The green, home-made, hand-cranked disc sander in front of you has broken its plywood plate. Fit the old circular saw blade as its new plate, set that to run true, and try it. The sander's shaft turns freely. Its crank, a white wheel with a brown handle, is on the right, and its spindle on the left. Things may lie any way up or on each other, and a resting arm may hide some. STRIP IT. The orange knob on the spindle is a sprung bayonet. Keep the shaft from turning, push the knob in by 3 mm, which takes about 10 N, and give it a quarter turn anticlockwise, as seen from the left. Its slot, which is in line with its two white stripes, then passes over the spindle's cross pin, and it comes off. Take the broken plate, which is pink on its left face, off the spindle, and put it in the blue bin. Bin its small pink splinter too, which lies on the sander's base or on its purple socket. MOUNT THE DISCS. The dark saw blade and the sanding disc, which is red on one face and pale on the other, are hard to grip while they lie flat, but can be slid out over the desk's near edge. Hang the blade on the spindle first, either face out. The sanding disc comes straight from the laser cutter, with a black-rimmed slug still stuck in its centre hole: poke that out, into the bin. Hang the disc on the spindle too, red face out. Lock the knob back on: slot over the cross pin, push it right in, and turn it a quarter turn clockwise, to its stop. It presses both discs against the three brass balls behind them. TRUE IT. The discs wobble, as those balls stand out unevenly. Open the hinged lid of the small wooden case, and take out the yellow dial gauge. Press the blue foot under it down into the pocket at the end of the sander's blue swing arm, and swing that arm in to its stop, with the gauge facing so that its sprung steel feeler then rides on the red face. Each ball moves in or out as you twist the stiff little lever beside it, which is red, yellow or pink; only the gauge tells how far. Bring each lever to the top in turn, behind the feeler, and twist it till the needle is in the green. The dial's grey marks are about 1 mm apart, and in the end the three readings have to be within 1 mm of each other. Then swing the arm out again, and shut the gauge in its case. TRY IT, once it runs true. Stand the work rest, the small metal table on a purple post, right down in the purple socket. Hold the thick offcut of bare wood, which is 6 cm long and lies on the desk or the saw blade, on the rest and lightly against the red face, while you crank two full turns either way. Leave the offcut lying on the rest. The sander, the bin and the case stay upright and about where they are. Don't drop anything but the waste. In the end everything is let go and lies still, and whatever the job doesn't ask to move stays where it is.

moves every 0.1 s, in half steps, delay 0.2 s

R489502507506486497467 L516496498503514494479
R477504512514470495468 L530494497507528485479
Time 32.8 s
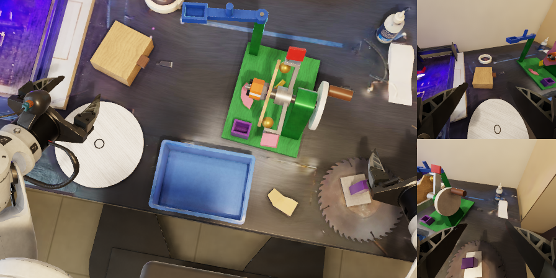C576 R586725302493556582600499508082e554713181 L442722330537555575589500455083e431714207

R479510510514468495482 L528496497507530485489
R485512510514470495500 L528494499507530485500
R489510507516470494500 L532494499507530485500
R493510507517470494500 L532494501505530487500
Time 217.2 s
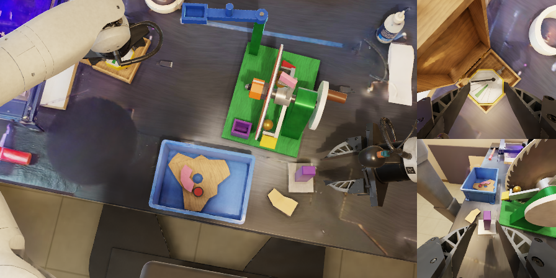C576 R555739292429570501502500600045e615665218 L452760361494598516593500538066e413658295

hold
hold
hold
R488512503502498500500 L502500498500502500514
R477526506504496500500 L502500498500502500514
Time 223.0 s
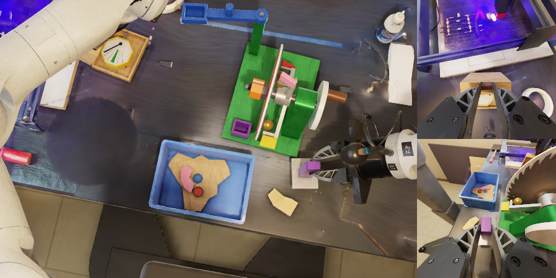C576 R547736293429571501500498600018e615666220 L445737366459589518539500592024e420661298

L521504492508502521490
L512502495505502512490
L510502495503502510490
L510502495503500512490e531478511
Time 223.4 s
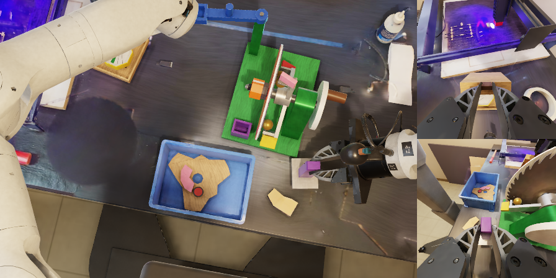C576 R547736293429571501500498600018e615666220 L448738364448582522539500592024e427656301

L512502497503502512490e535478510
L510502497503502510490
L508502497503500510490
L508502495505500510490
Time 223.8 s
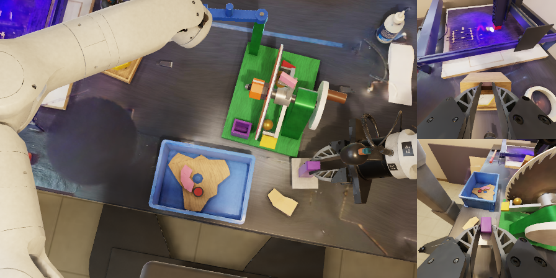C576 R547736293429571501500498600018e615666220 L450739363442578525539500592024e433654303

L508502497505500508490e531482507
L504502498e523482504
hold
hold
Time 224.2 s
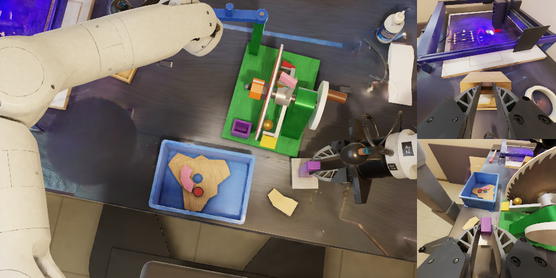C576 R547736293429571501500498600018e615666220 L452739363438574527539500592024e437653304

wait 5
L500500500500500500518
L500500500500500500519
L490488503500500500515
L479478506
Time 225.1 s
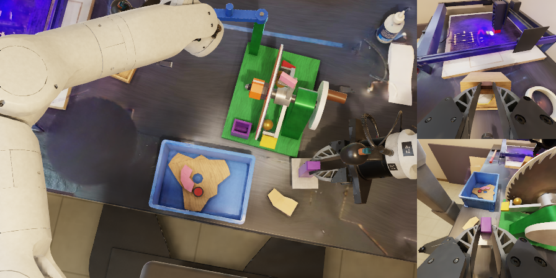C576 R547736293429571501500498600018e615666220 L451739363438574527539500592032e438651304

L471496509495500492500
L473518509492500483500e459500492
L497530494490498479500e467510493
L521530486490498479500
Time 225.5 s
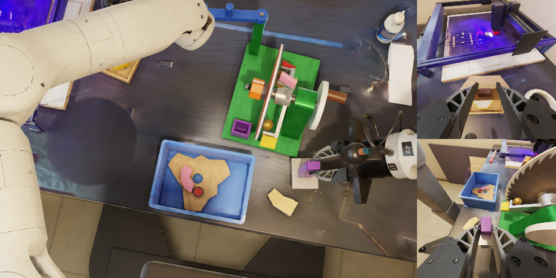C576 R547736293429571501500498600018e615666220 L448738365441577526540500592041e434650303

L540538480489500473500
L542542478487500471500
L538548478487500473500
L534554480487498473500e478560486
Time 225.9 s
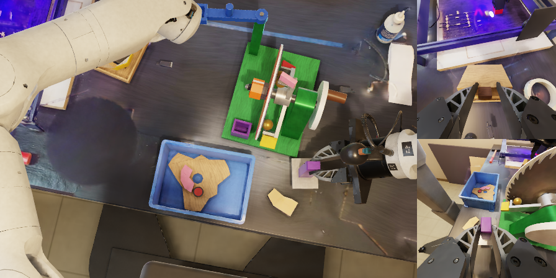C576 R547736293429571501500498600018e615666220 L454744362456587520540499592041e429654302

L519544486490498479500e480560486
L506540483490496485500
L501526492495498492500
L502516496
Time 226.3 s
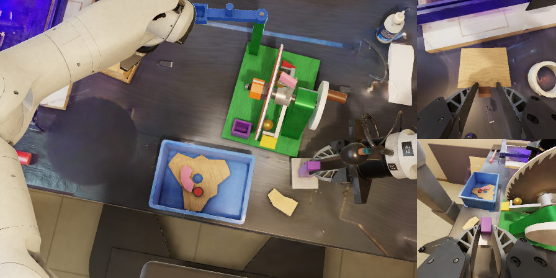C576 R547736293429571501500498600018e615666220 L460752359471595514540499592041e426662300

L500504498e495520494
L500496498e493518493
L501480492498500496500
L503462490498502496500
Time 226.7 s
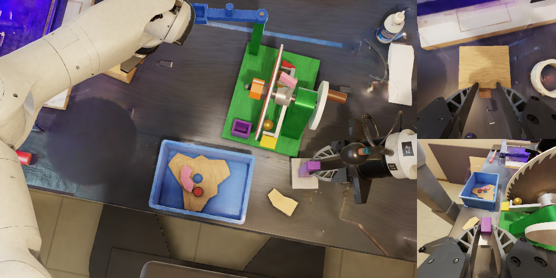C576 R547736293429571501500498600018e615666219 L460754359473595513540499592041e425664299

R495490488512500503490 L515456474503510488500
R488480479525502505490 L526460455506516479500
R489484475519500504490 L516474460505512485500
R487486475519498504490 L516478458505514485500
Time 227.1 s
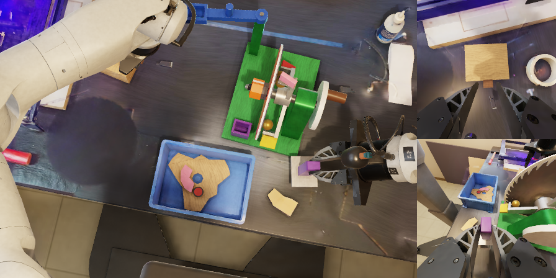C576 R546734293428569507501491600018e615663217 L464747355480597514545496589041e419663297

R486484477527500507490 L527474449506518479500
R489492475519500506490 L518482458504514483500e452512467
R487494475517500504490 L518486456504514483500e454518463
R484486478527500507490 L526486441504518477500
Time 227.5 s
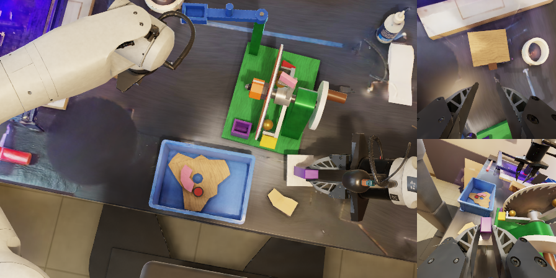C576 R544730289426564519502474596018e616655208 L469741346494598520553486583041e408661291

R490492479517500506490 L514490456502512484500
R490496477517500506490 L512494457502514484500
R484488480529500509490 L524492443505520475500
R481490472529498509490 L521496433505520473500e447516435
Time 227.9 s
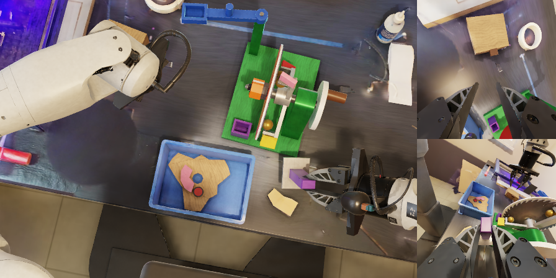C576 R542728286423557529504459591018e616649203 L473738337509597523560476576041e399663283

R481492474529498509490 L517500434505520473500e451514433
R482492478529498511490 L515508432503520474500
R480494478529498511490 L513510432501518474500
R480496482529500511490 L514504438503518472500
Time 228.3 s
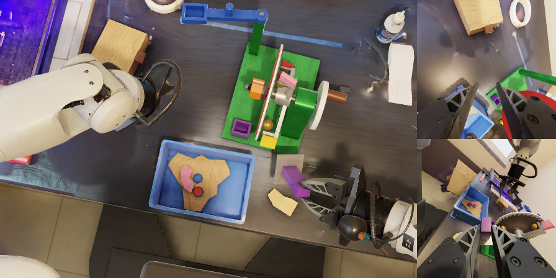C576 R539725282419543541506438578018e615645200 L480737325533591525565459564041e390664272

R480496482529498513490 L512500438503518474500
R478498484529498513490 L512496438501518474500
R478502486527498511490 L516490440501520474500
R477504490527498511490 L519488448501518474500
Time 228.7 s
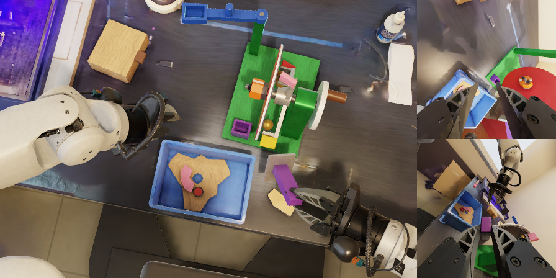C576 R534723279416525548511421561018e615648201 L485735313556580522563442552041e383660261

R475504495529498513490 L523486451501520474500
R472508497529498513490 L524486457502520476500
R470512501528498513490 L524486463502518476500
R461518512529496513490 L527488469501520474500
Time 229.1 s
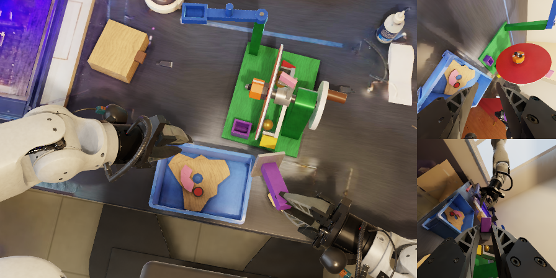C576 R529722278414506550517410541018e616657205 L491731302574566513557429541041e380657255

R452526523532496515490 L529490473501520474500
R469518515517498510490 L516496484501512486500
R492510505 L521498486501512486500
L531494485502518478500
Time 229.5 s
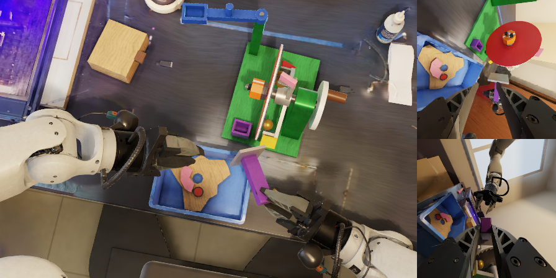C576 R521725281413487547526406522018e613672212 L497728296586551503548418532041e381659256

L521500490499512486500e509534509
L518502496499512486500e511536509
L523502492498514482500
L524502496500512484500
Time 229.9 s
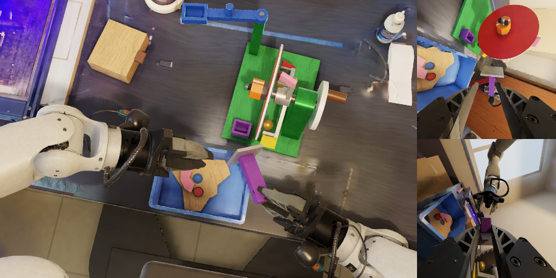C576 R521726281413487547526406521018e613674213 L502726294591540494540412526041e382664259

L514500497501506492500
L510502499499506494500
L512500499499508492500
L512500501501506490500
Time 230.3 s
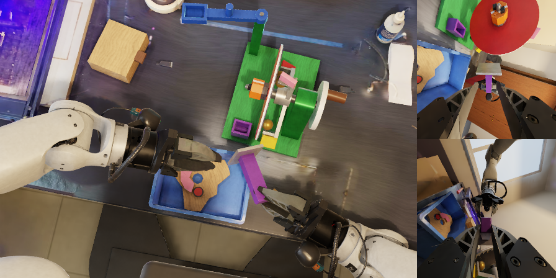C576 R521726281413487547526406521018e613674213 L506726293594532487534409523041e385669261

L512500499501506492500
L510502499499506494500
L510500499499504494500
L508500501499504494500
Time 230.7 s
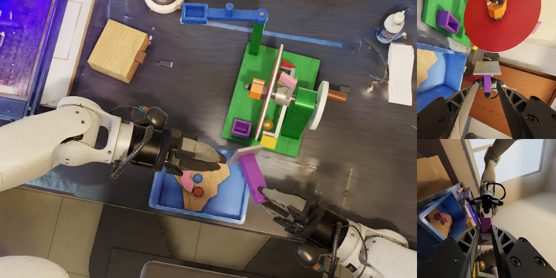C576 R521726281413486547526406521018e613674213 L508726293595526482530407522041e387673263

L506500499499504494500
hold
hold
hold
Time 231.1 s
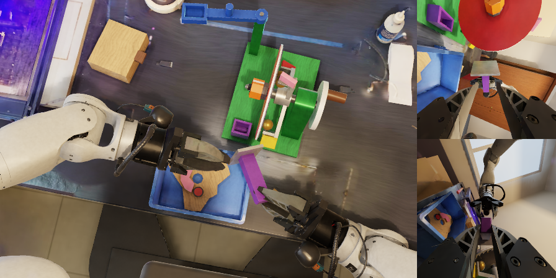C576 R521726281413486547526406521018e613674213 L510725293595522480526406521041e389675265

hold
L514506497498500500486
L529510493496502502486
L535510490496502500493
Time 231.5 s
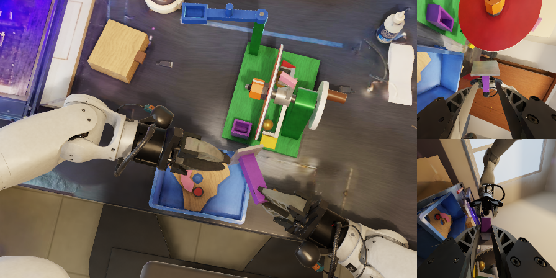C576 R521726281413486547526406521018e613674213 L510726293595522480526406521038e389676265

L531506493
L525508493
L514506495
L510504495
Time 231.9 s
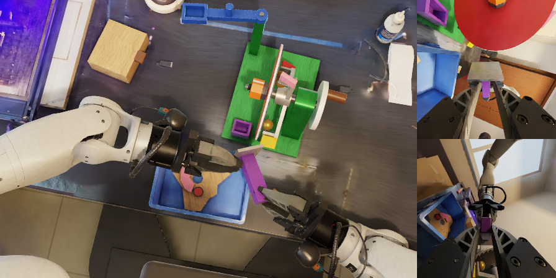C576 R521726281413486547526406521018e613674213 L516727292595522479526406522028e392679267

L512506497
L514506495
L512506495
L510506497
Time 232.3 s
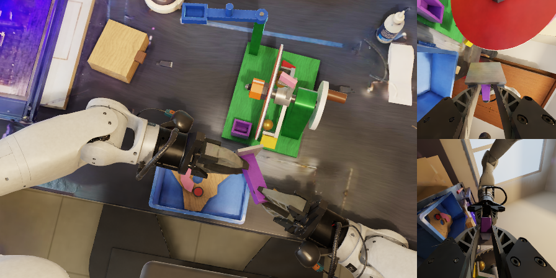C576 R521726281413486547526406521018e613674213 L519728291595522479526406522028e394681268

L510504497
L510504497
L506504495
L502502498
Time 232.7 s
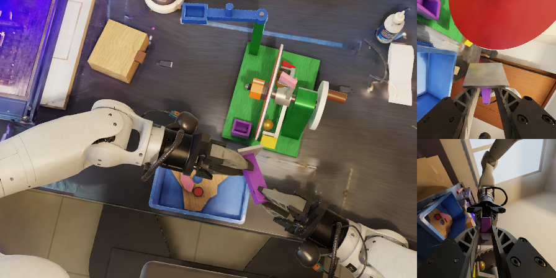C576 R521726281413486547526406521018e613674213 L521728290595522479526406522028e395682269

hold
hold
hold
L500502498498500502471
L500502498498500502471
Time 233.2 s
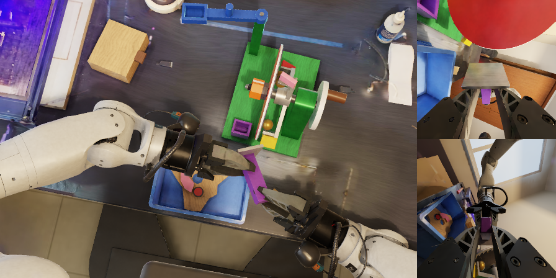C576 R521726281413486547526406521018e613674213 L522729290595522479526406522028e395682269

L500502500500500500483
L500502500500500500483
L500502500500500500482
hold
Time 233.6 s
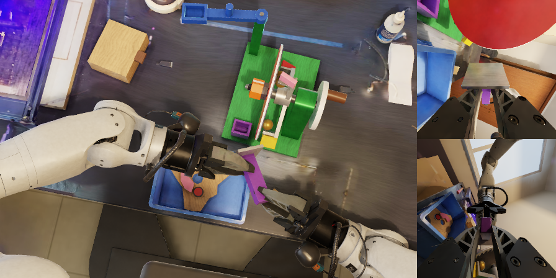C576 R521726281413487547526406522018e613674213 L522729290595522479527406523018e395682269

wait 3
R500500498500500500533
R500500498500500500533
R527502487500500498525
R556506476498502496506
R560512476495502494500
R554494492487504487500
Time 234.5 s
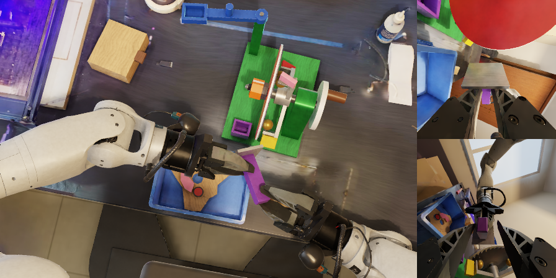C576 R524725280413486547526406521049e613671212 L522729290595522479527407523018e395682269

R556476512478506480500
R554460521476508478500 L486498501516506498490
R551456523478508478500 L474496505530512497490
R553458523478508478500 L471494511532510497490
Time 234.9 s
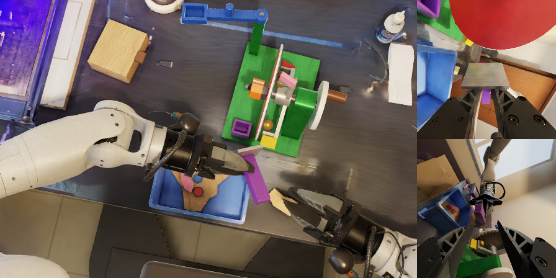C576 R536723280414502551517407532049e615658205 L521729290595522478527406521018e395682269

R557462524476512480500 L475494515532510497490
R536474514485508488500 L483496510520508498490
R538478516487510491500 L487496511522506498490
R553478523479516492500 L485496512530510497490
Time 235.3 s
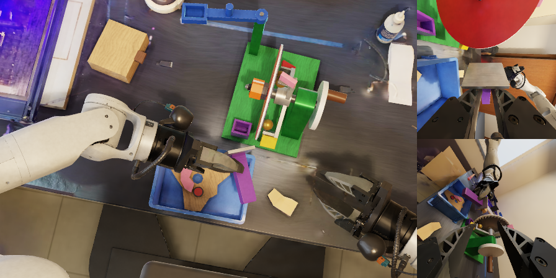C576 R547716284420523555508412547049e614641197 L517728291594525475525403498018e393680268

R538484514487510493500 L489494509518506498490
R534496517490514501500 L491494511520506498490
R549508525483522510500 L487496511532512495490
R552526533482522516500 L490494517536512494490
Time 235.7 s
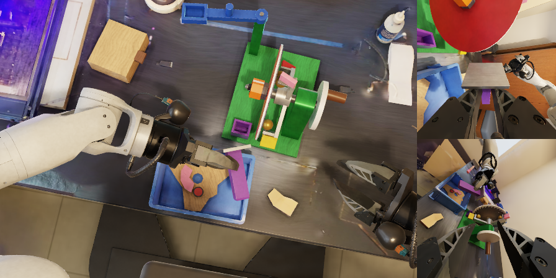C576 R555712288426532559510418556049e612635194 L514728292593528474523405481018e393679268

R544538538486520522500 L492496519534510497490
R531546545488510523500 L493494515530510497490
R523550548486502522500 L495494515526510495490
R519540544491502515500 L497496514522508496490
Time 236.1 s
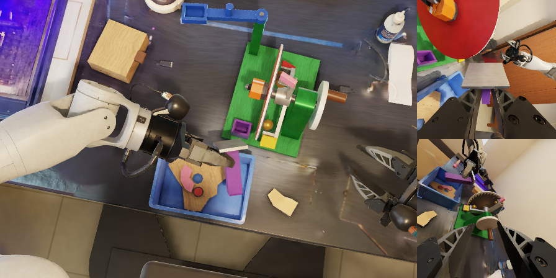C576 R563715295431530566527426561049e614639196 L513728294591530473518411459018e393678269

R517536547491496509500 L499498514520506498490
R514538555487490509500 L499498512520508498490
R515534565489490509500 L501496512522508496490
R512522543494494505500 L501498508514506497490
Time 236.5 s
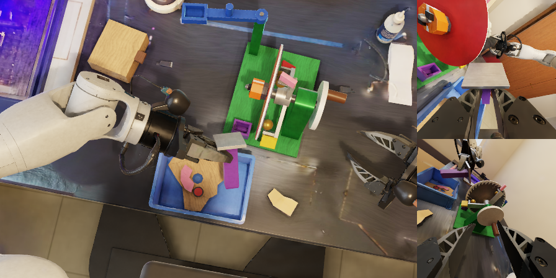C576 R566726305426527562535437569049e616654205 L512727296590534472512420441018e393678270

R511518545494492501500 L501500506514506499490
R510526555488486499500 L501500512520508498490
R509522567488484499500 L503498512522508496490
R501524566490488499500 L504500518526510495490
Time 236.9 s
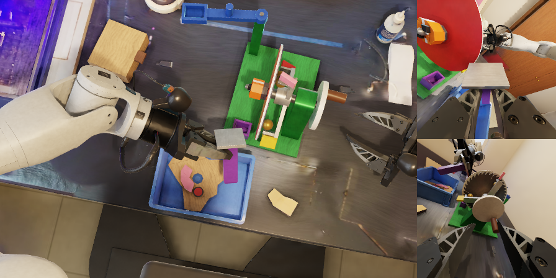C576 R568731315420529553531444577049e614667216 L512727298589535472507428431018e394677271

R489526566492490499500 L504502518530512495490
R490520539496494498500 L503500514520508498490
R477516529 L505502514520508498490
R458524524 L508504521530512495490
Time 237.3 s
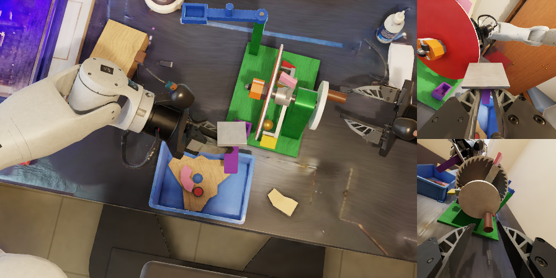C576 R566736327415532543523449583049e610677230 L513728301588538472499442419018e396678273

R463514514 L511506527532514495490
R490506501 L511510529532514497490
R504504500 L513512531534512495490e521516512
R504504500 L515512531532512495490e523520512
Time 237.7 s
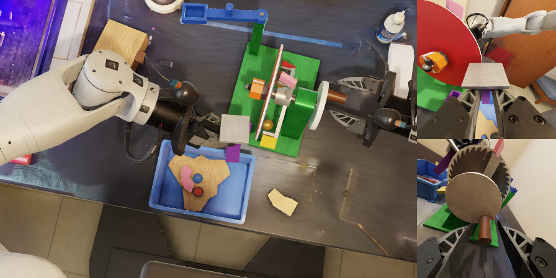C576 R559738332415532543523449583049e607680234 L514729305587541473490460409018e398678276

R504504498 L517514532528512495490
R504504498 L515514533526512495490
R502504498 L513512527522508498490
L510512519516506498490
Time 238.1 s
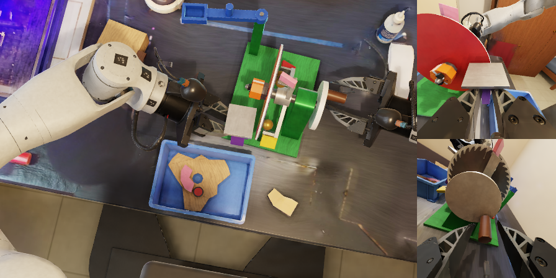C576 R560739332416532543523449583049e607680234 L517733312586544474480483404018e403681279

Re495512494 L508512515512504499490
Re495512494 L505512514508504499490
L505508510506504499490
L505506508506502499490
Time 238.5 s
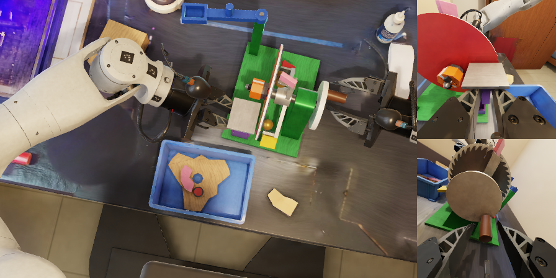C576 R560739331416532543523449583049e607680234 L519735315585546476476494403018e406682281

L505506508506502499490
L503508508506502499490
L503506508
L503504508504502500490
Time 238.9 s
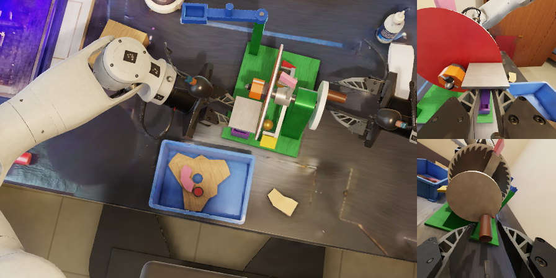C576 R560739331416532543523449583049e607681233 L520737317585546476474498404018e408683282

L503502506
hold
hold
hold
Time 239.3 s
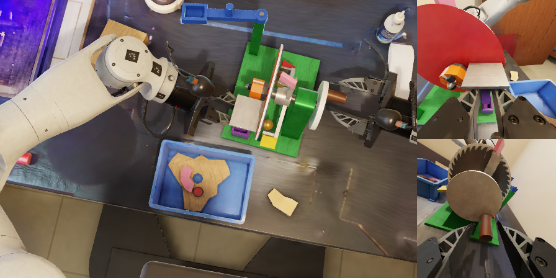C576 R560739331416532543523449583049e607681233 L520738318585547476473500404018e409683282

L494504501500498500490
L490510499
L490518499
L496520498
L498520500
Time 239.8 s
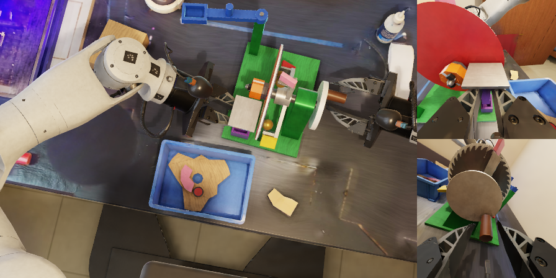C576 R560739331416533543523449583049e607681233 L519739318585547476473500404018e408684282

L500520500
L500522500
L498522502
L498520502
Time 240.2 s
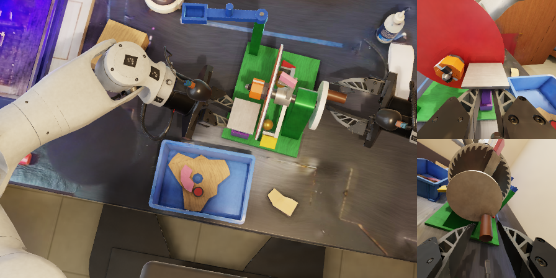C576 R560739331416533543523449583049e607681233 L519742317585546476473500404018e409685282

L498518500
L498514500
L498512502
L498512502
